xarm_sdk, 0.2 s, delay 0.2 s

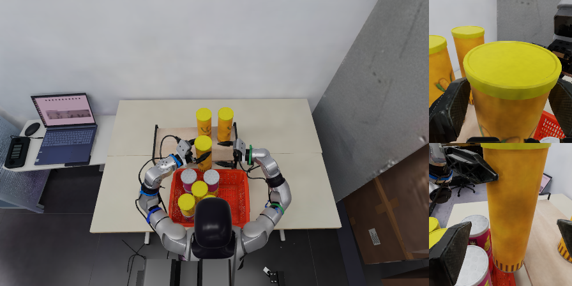R 326 -25 310, 16 98 -15, 99 -16 0, 79. L 340 35 347, 55 -83 -8, -83 -56 0, 67. Camera -129 11 1174, 50 -2 -86, -3 -100 1
right.set_servo_cartesian([325.5, -24.6, 310.3, -179.9, -81.5, 80.7])
right.set_gripper_position(826)
left.set_servo_cartesian([339.9, 34.8, 347.3, -178.8, -85.6, -57.5])
left.set_gripper_position(700)

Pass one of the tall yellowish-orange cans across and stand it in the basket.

right.set_servo_cartesian([326.5, -25.6, 312.4, -181.5, -81.8, 82.0])
right.set_gripper_position(832)
left.set_servo_cartesian([339.8, 35.8, 349.2, -184.3, -86.1, -52.1])
left.set_gripper_position(559)
